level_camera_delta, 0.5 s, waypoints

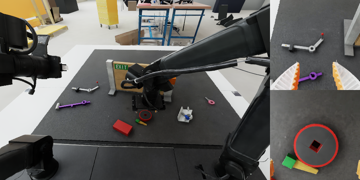R 53 418 353, -2 97 25, 100 1 4, 84. L -273 222 389, 4 52 85, 100 1 -5, 32. Camera 487, 0 65 76, 100 0 0

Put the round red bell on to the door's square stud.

R493537515502510503500 L500500500500500500501
